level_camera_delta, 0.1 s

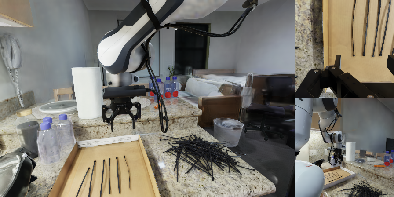R -101 253 513, 0 100 0, -96 0 -28, 77. Camera 426, 0 25 97, 100 2 0

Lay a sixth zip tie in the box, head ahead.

R497499504500501500512
